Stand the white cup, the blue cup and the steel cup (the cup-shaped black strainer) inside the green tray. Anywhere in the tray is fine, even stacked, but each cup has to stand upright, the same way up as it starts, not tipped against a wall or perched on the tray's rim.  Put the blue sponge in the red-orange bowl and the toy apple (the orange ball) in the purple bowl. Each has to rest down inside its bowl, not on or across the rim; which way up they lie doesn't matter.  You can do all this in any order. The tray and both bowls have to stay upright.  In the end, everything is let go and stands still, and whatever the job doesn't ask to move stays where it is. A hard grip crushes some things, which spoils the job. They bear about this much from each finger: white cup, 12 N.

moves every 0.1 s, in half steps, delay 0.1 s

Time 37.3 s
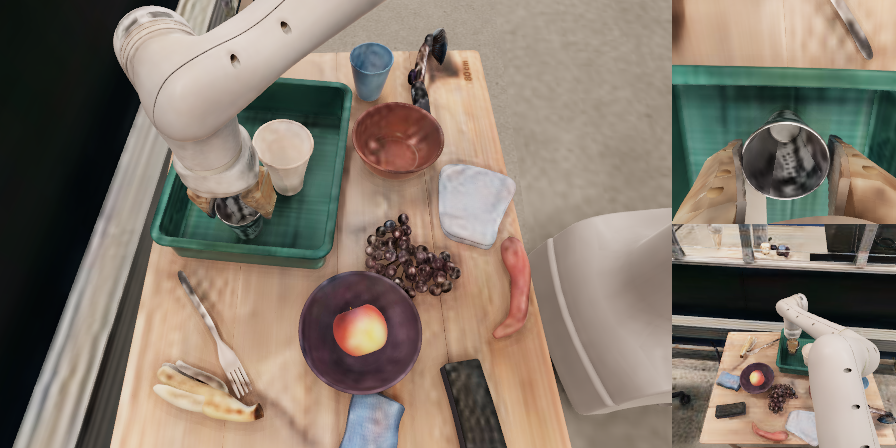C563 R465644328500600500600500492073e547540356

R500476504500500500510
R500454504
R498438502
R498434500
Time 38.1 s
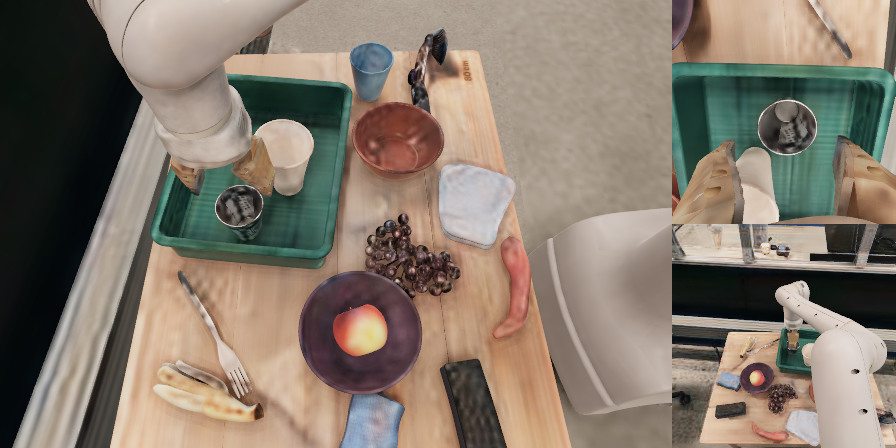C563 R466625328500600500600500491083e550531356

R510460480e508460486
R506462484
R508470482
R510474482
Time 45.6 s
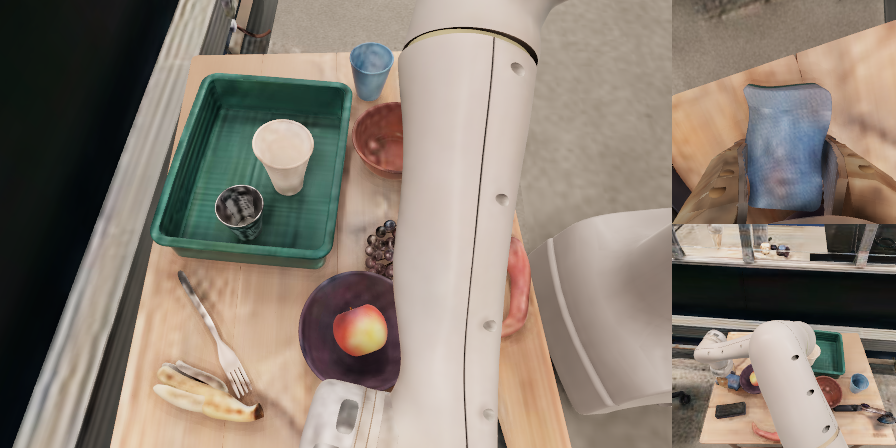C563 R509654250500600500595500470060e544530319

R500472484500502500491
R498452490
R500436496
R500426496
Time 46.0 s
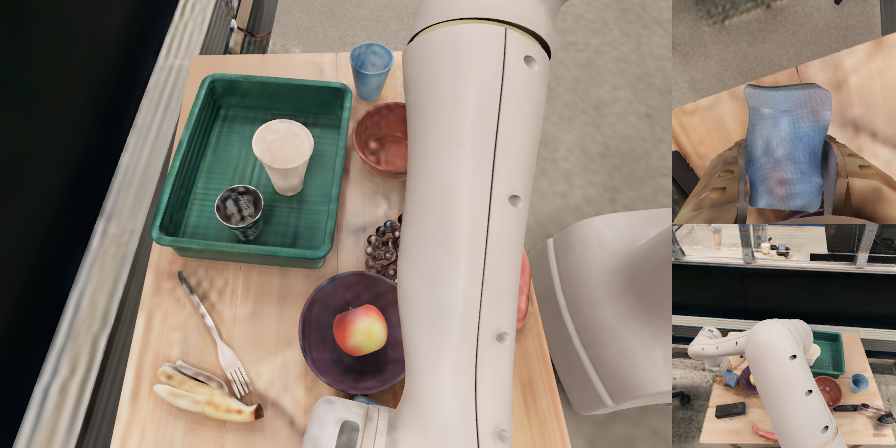C563 R509646248500600500595500469060e545527319

R500424498
R498426504
R498428508
R500436516
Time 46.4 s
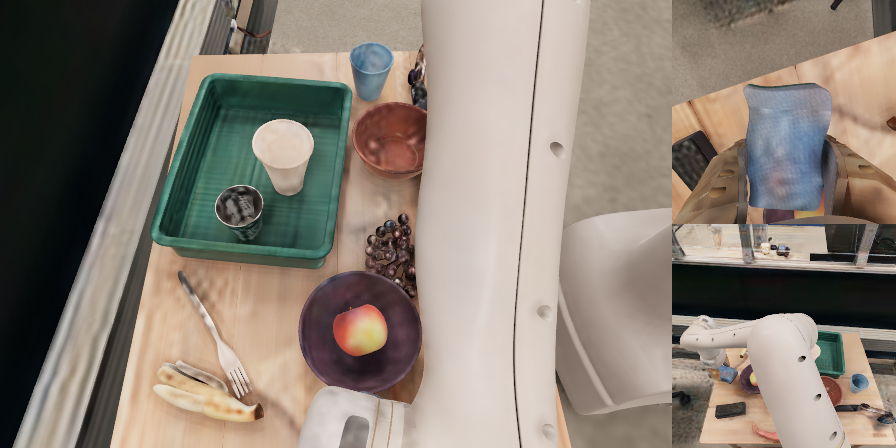C563 R509633248500600500595500469060e549520322

R502442520
R504452528
R506458530
R504476520
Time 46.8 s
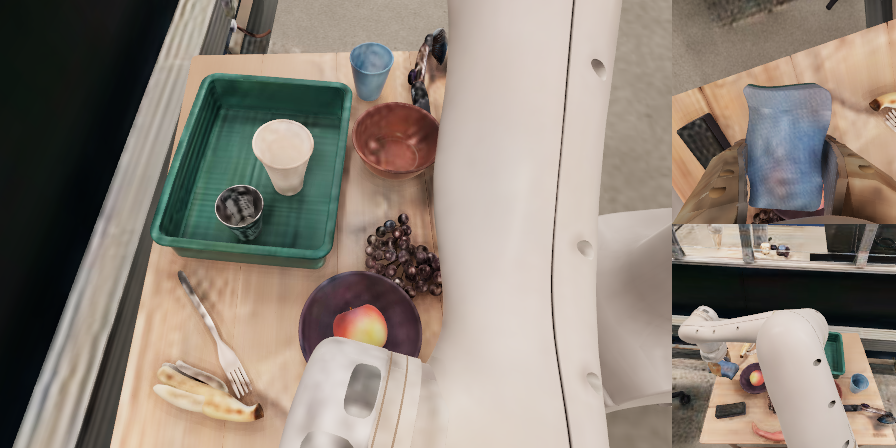C563 R510623253500600500595500469060e552515326

R502490508
R502496502
R502496502
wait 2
R498500512e500502510
R492504546e504502534
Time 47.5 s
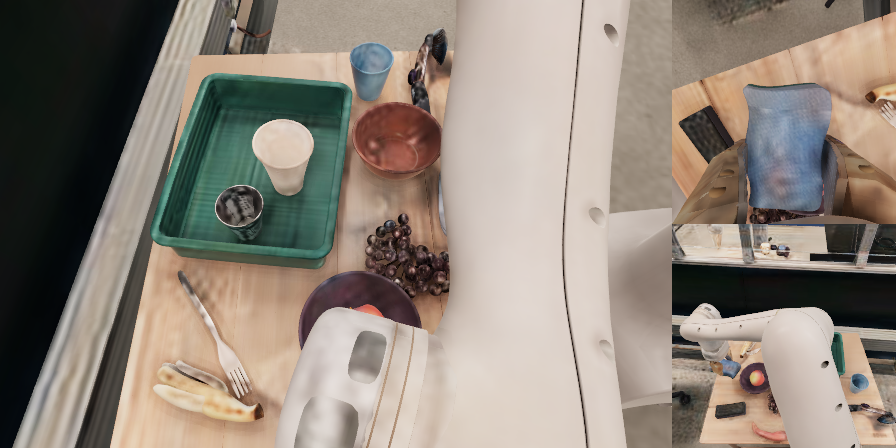C563 R510622254500600500595500469060e553514329

R481510596500498498490e511502568
R475516642e521504600
R478518678e533504624
R490520704502502500490e549504642
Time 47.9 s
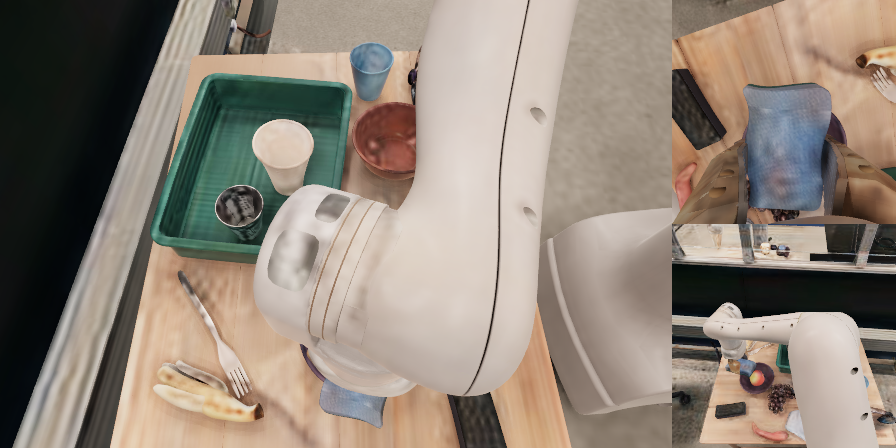C563 R506625280501600500596499472060e558514347

R504518718502500500490e567504651
R522518724e583504651
R538518720498502500490e597502645
R552516708e607500633
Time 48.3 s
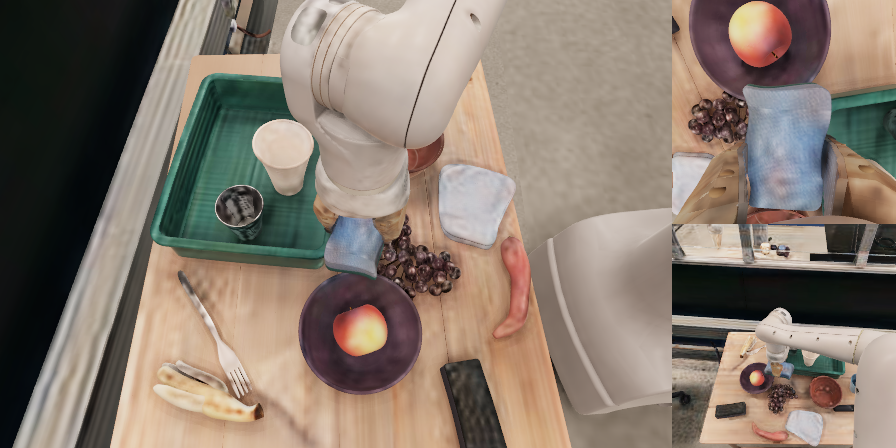C563 R509628318501600500597499474060e570515372

R560512689500502500490e609500615
R565508661e605502595
R561506629500500502490e593500575
R551506596e574500553
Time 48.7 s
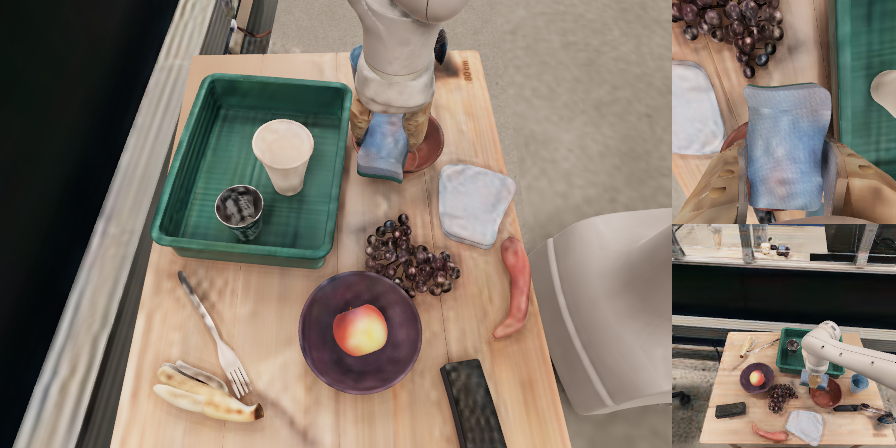C563 R522631356501600500597499475059e591515394

R531502556e546500530
R512500522e518500512
hold
hold
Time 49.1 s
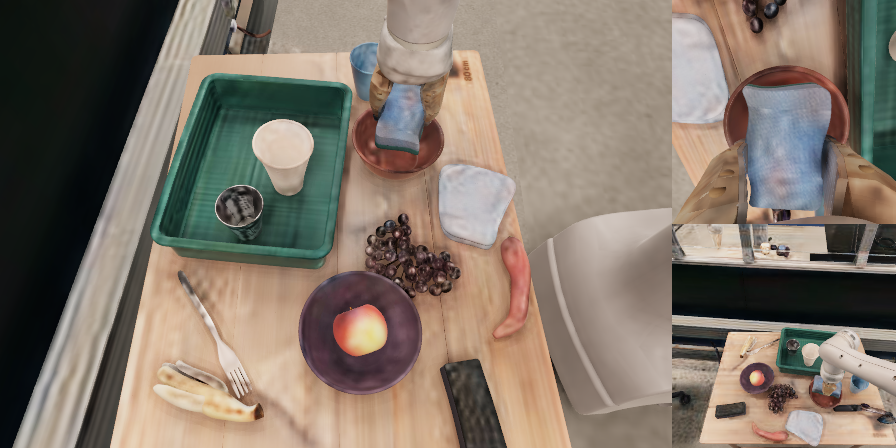C563 R526632363501600500597499474059e598515400

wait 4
R498518500
R498538502
R504550502
R504548502
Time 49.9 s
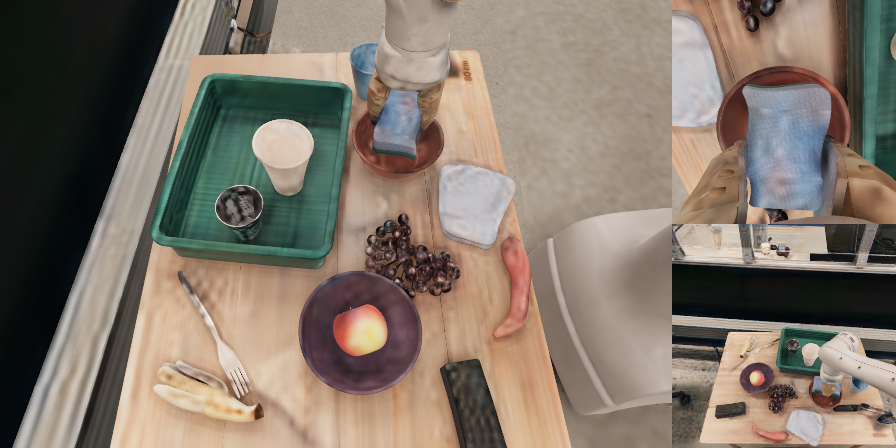C563 R526637363500600500597500475059e597518400

R502542500
R502538500
R502534500
R504530502
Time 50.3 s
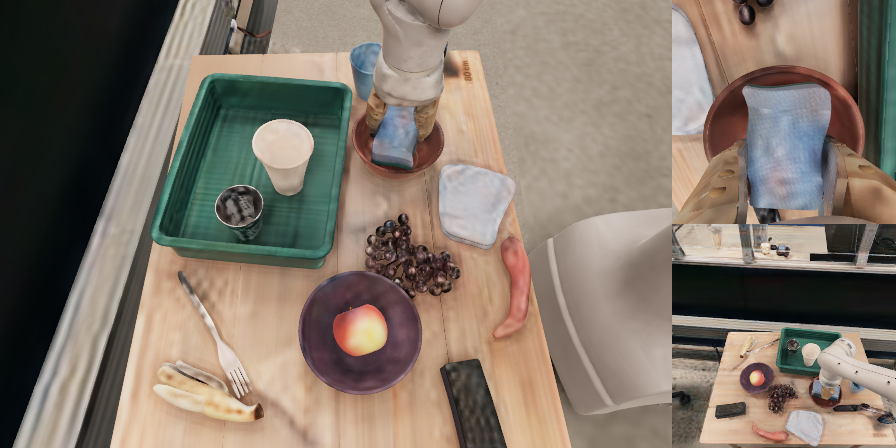C563 R526644364500600500597500475059e594522401

R502526500
R502522500
R502514498500500498515
R502506498500500498515
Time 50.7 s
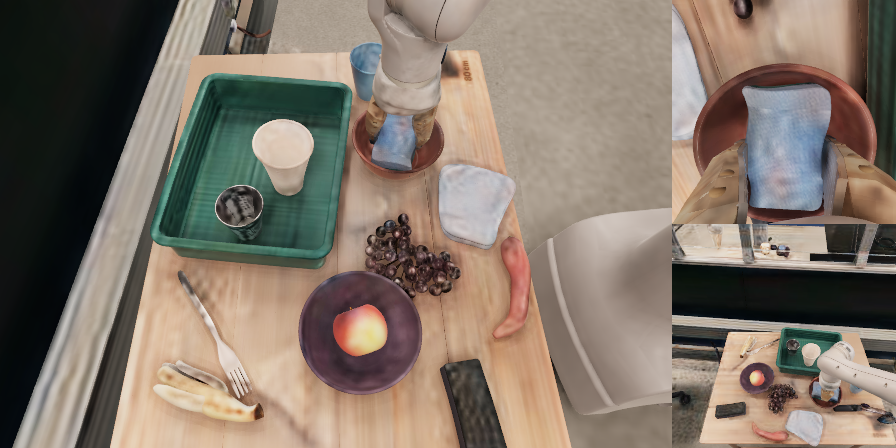C563 R526648364500600500597500475063e593523401

R500480502500500500510
R500454506
R494442516
R490442526
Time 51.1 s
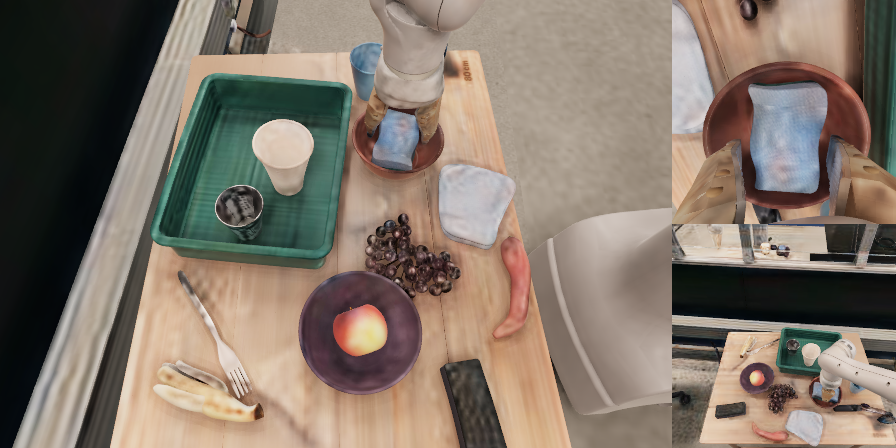C563 R526641365500600500597500476073e596520401

R488448544
R483452558
R481466570500504500531
R481476572500502500531
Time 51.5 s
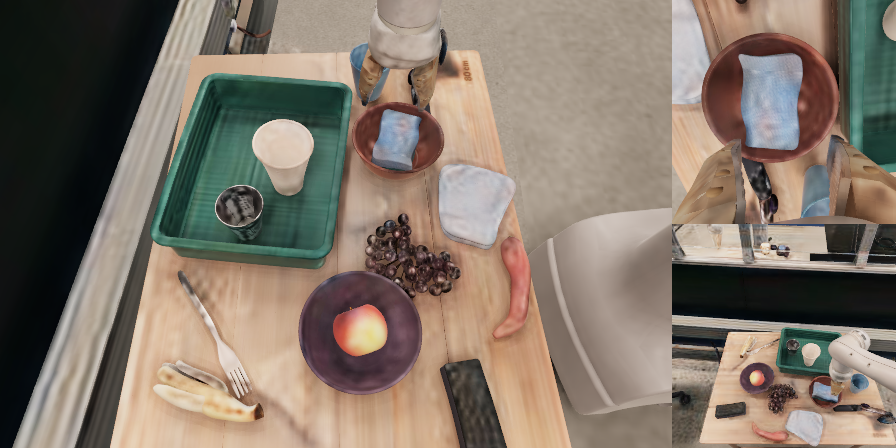C563 R523631375500600500597500476086e600517402

R492488546500502498518
R492494542
R488496552
R485496562
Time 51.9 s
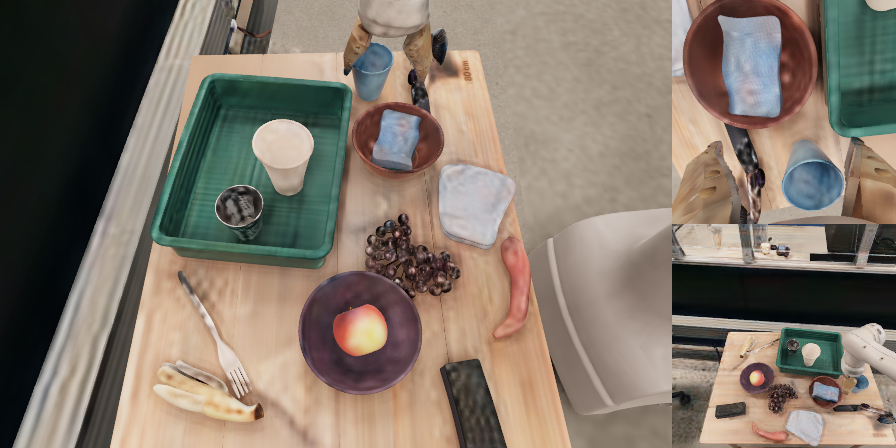C563 R520629386500600500597500476103e601517404

R487498558
R494502534
R496504528
R494504530
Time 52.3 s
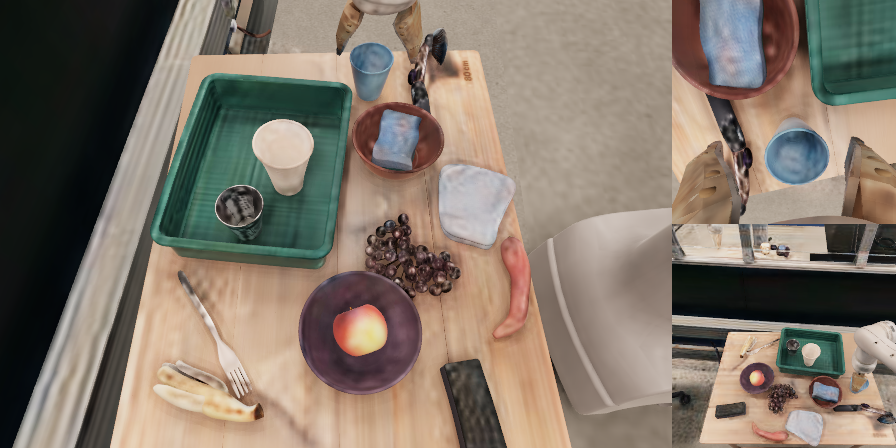C563 R517628394500600500597500476103e601519405

R496504528
R498506524
R498508522
R498510518
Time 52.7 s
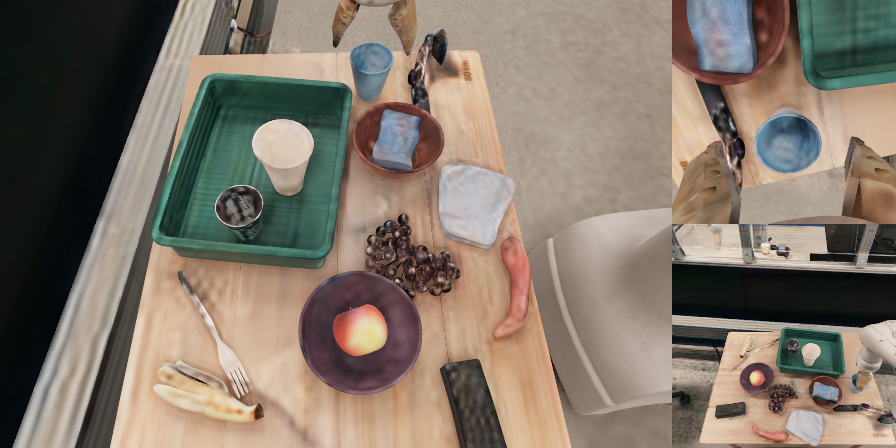C563 R516629399500600500597500476103e601520406

R500508514
R500508510
R502510506
R502512506
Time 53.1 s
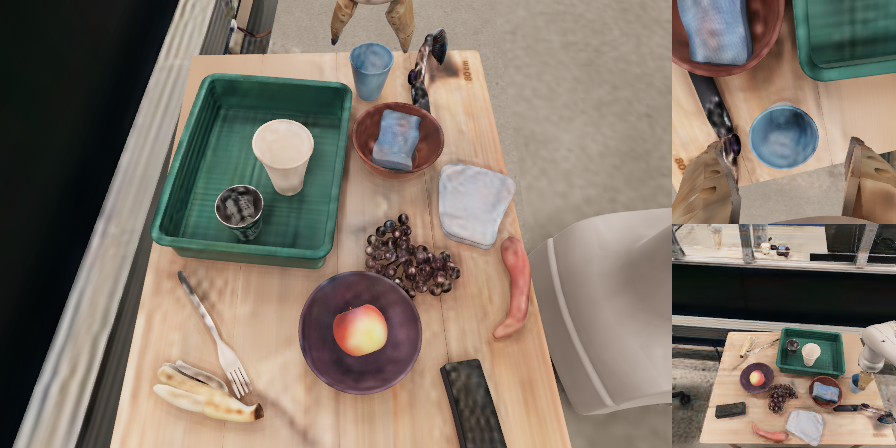C563 R516630401500600500597500475103e601522406

R500512506
R500512508
R500508506
R500504504
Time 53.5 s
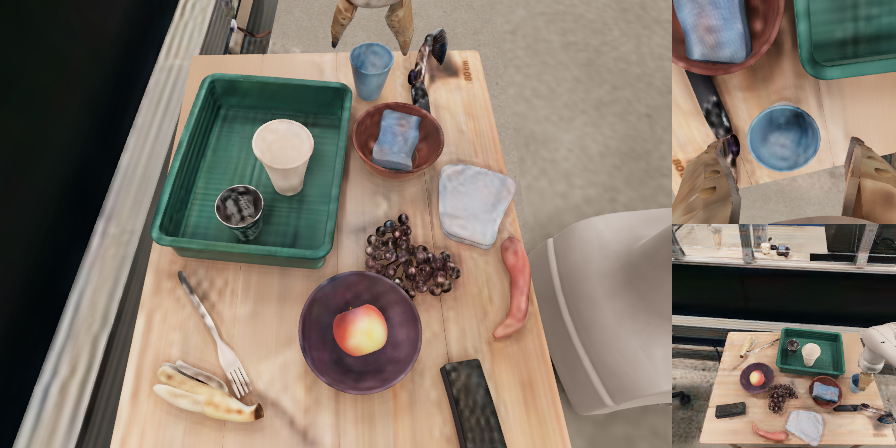C563 R516632401501600500597499475103e600523406

hold
hold
hold
hold
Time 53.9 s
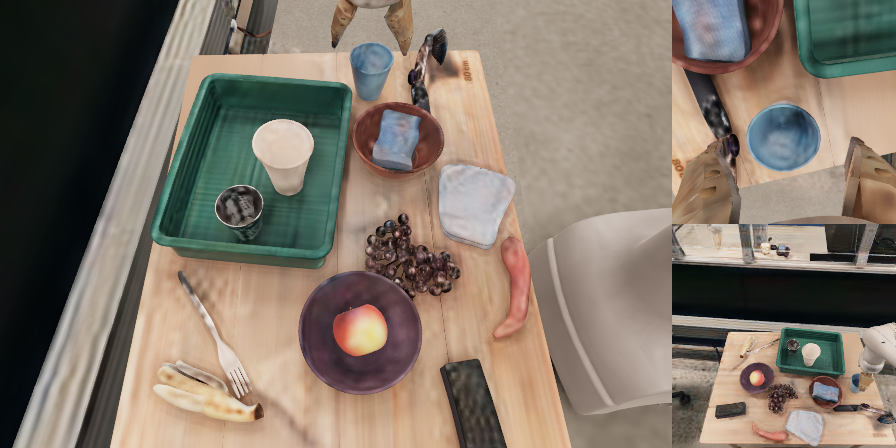C563 R516632402501600500597499475103e600523407

hold
R500518500
R500534500
R502538500
R502536498
R502532496
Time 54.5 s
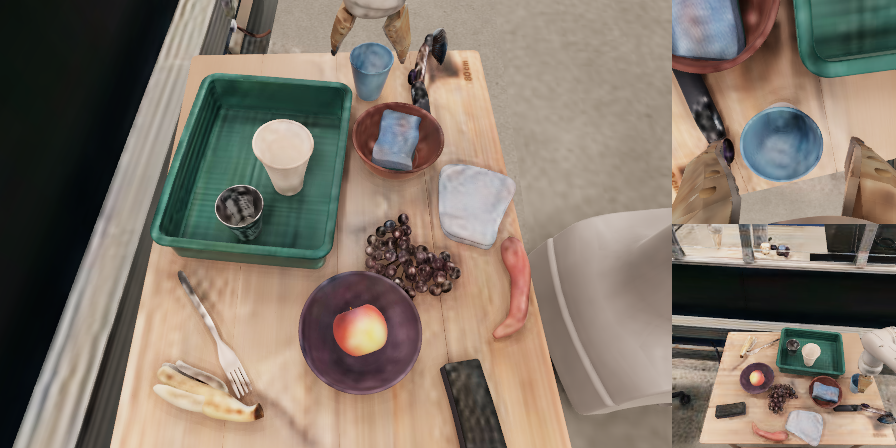C563 R515639402500600500597500475103e599526407

R502530496
R502524496500500500491
R500520496500500500491
R502512498500500500482
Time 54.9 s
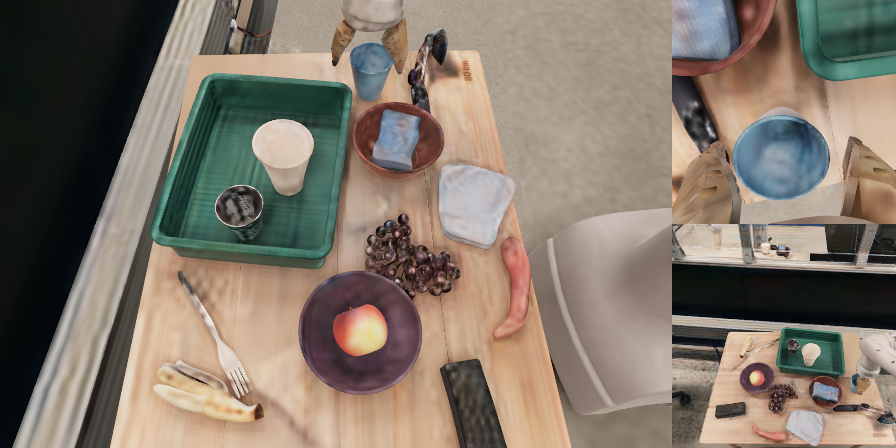C563 R516643402500600500597500475096e598528408

R502506498500500500482
R502502498500500500482
R500500498500500500482
R500480498500500500482
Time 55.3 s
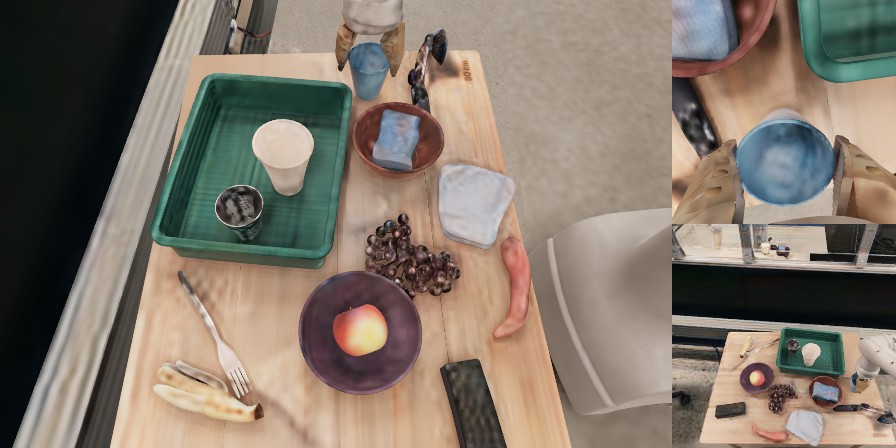C563 R516644402500600500597500475080e598528408

R500458498500500500491
R494428494500498500491
R488412492500498500491
R468408482
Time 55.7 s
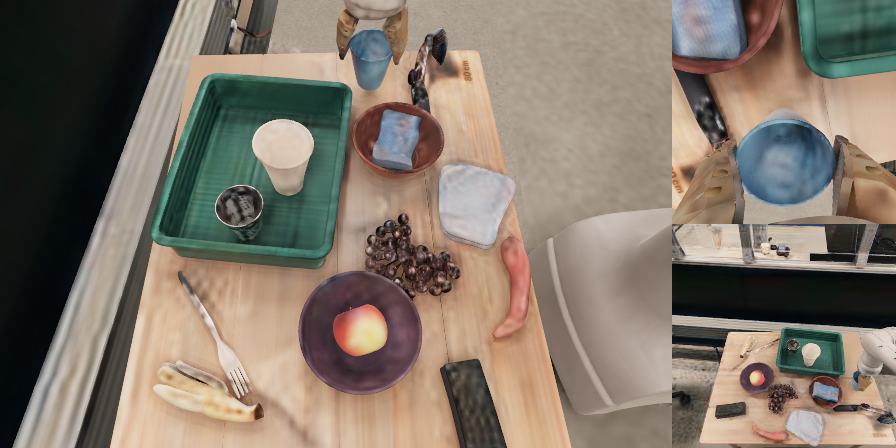C563 R516635402501600500597499475080e599525406

R456414472500496502490
R446434464498492502490
R442452463498492500490
R450468468
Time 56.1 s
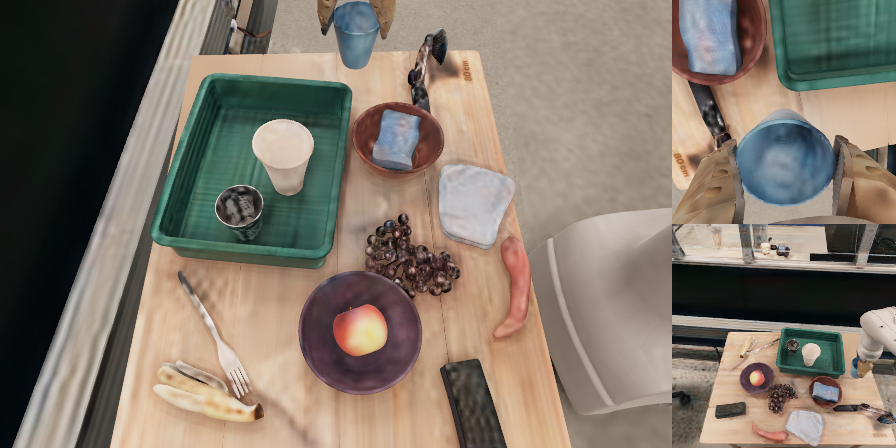C563 R506619397500600500598500479080e594520401

R448480462500494500490
R442488459500492500490e446500462
R442492459500490500490e444500459
R440496461500492500490
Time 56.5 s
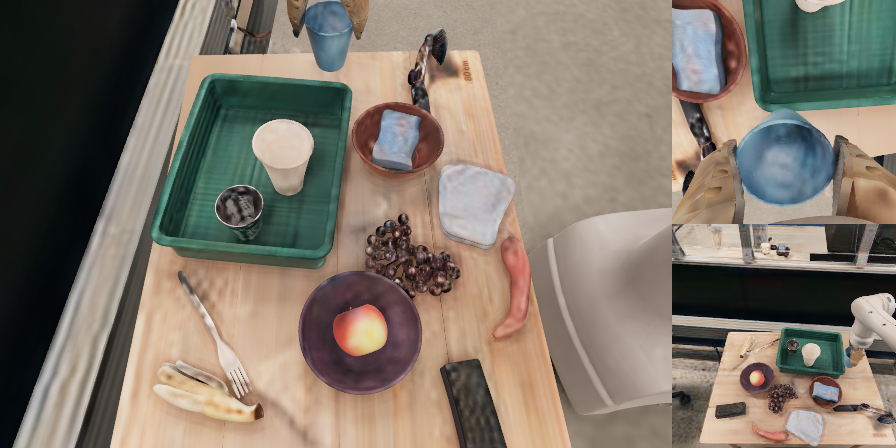C563 R495616390500600500599500483080e585521395

R438502457500492500490
R450506462500492500490
R452514464500492498490
R446522466500494498490
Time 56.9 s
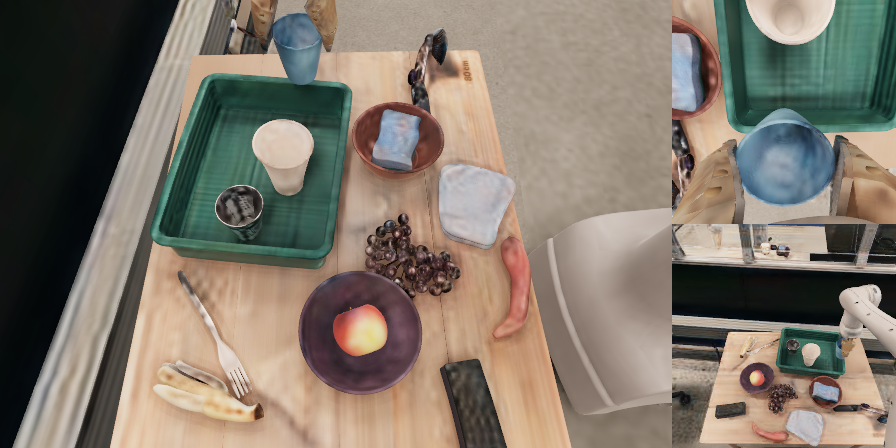C563 R484616384500600500599500488080e575524388

R458520468e456512464
R466528472500496500490e462510466
R460536478502494500490
R464550470
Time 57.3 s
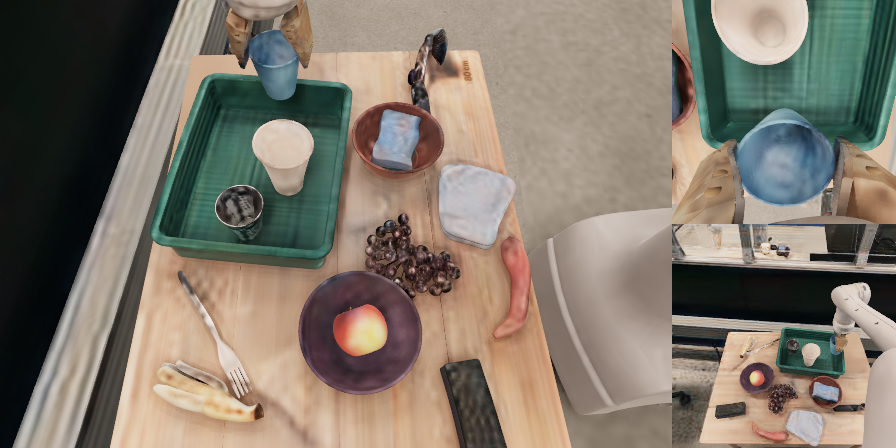C563 R475622379500600501600500491080e566529382

R472556474
R480554484
R486548490
R494528494
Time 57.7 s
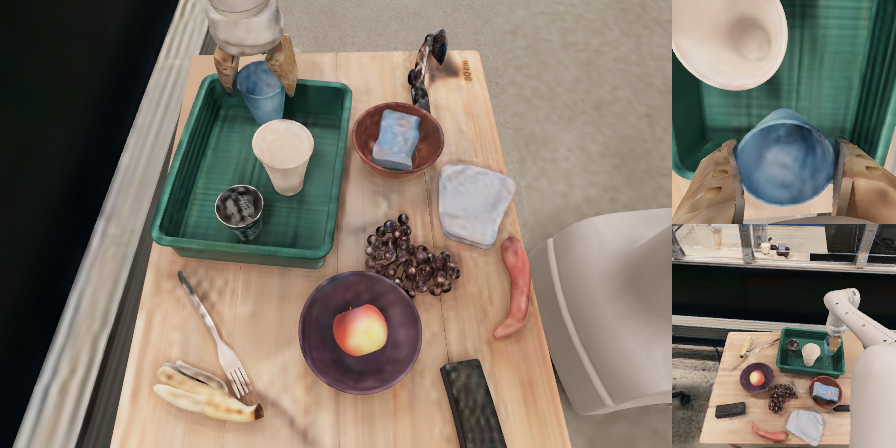C563 R471633375500600500600500492080e561536379

R496524496e490502490
R496526496e490502490
R500526496
R500520494
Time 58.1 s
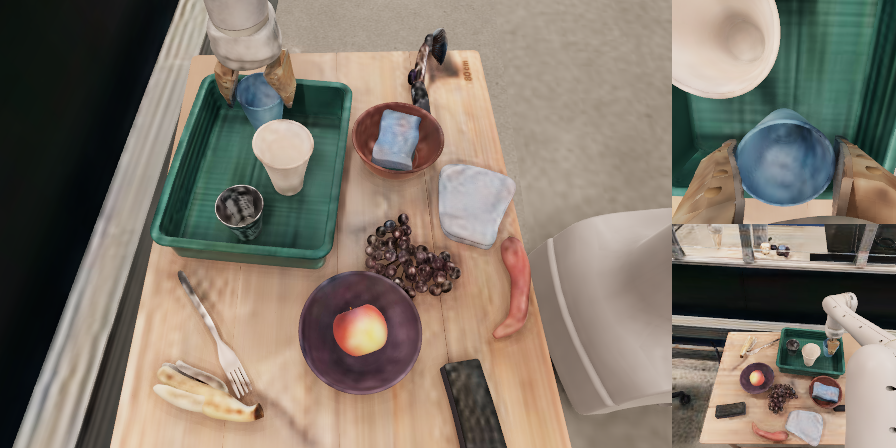C563 R470638375500600500600500492080e559538377

R500518496
R498514496
R500512496
R498506498
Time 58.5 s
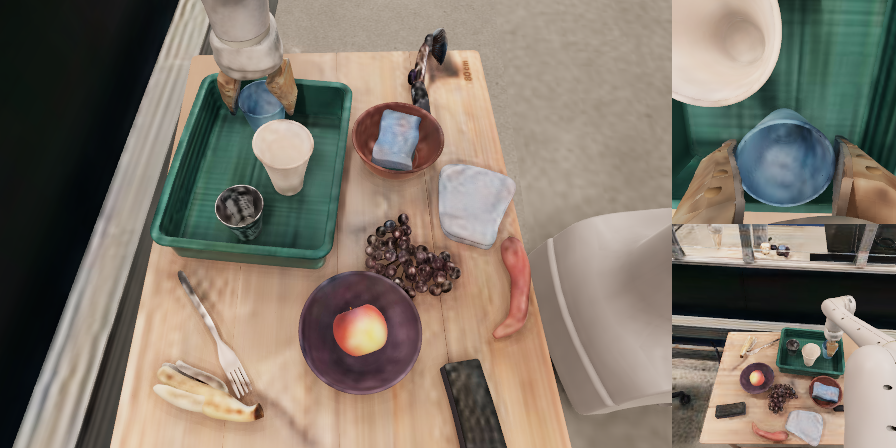C563 R470641375500600500600500492080e558539377

R500506498
R500508498
R498510498
R500510498
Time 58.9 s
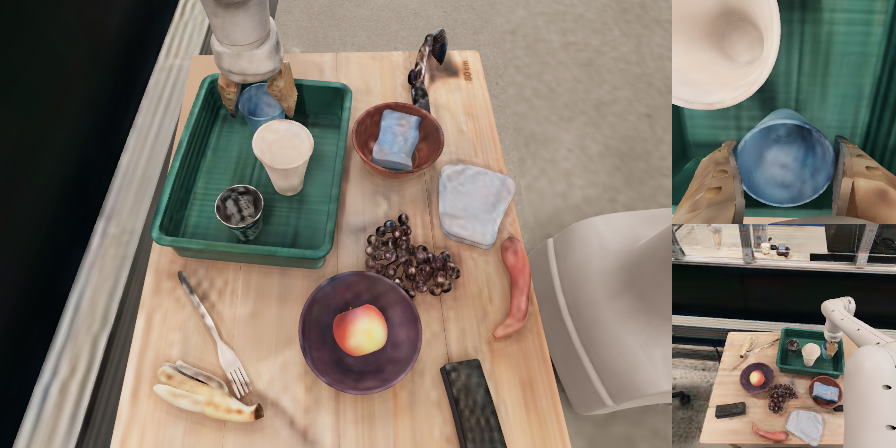C563 R470642375501600500600499492080e558540377

R500504498
R500500498
hold
hold
R500500498500500500515
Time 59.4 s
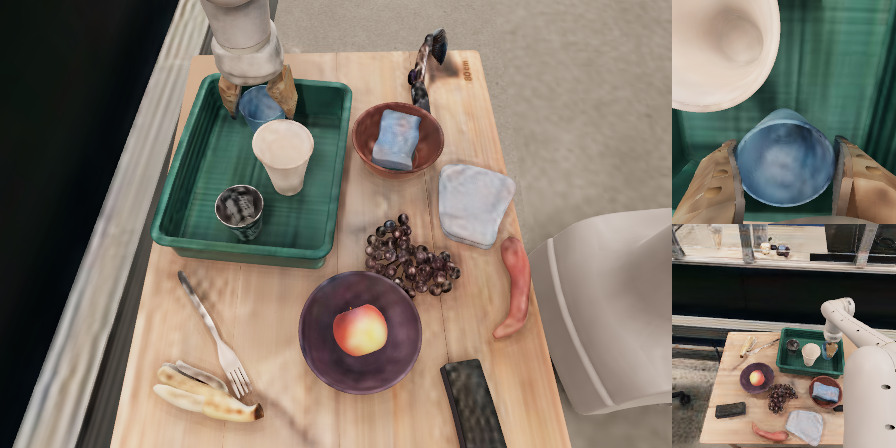C563 R470643375501600500600500492080e558540377

R500500498500500500515
R498472498500500500510
R498446498
R500422496498500502517
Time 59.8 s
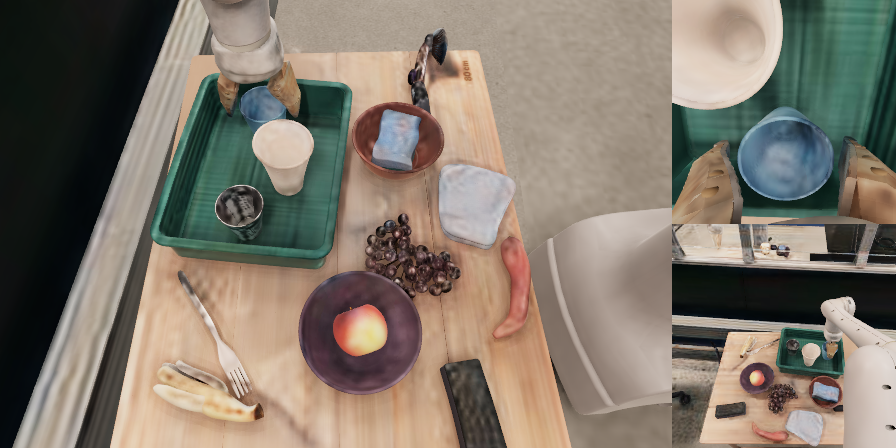C563 R471639375501600500600499492093e559538377

R504414498498500502517
R518418498500500500509
R528428496
R536438494
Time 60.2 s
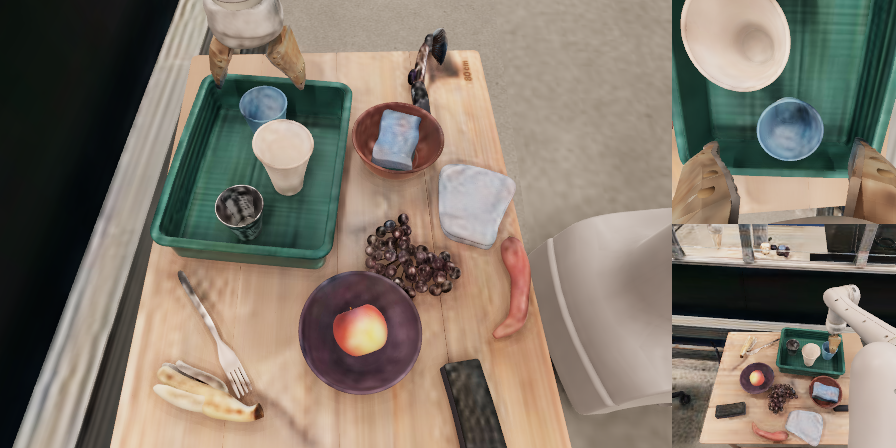C563 R474623374501600501600499492109e563529378

R542444494
R526466498e526458504
R508486500e510478498
hold
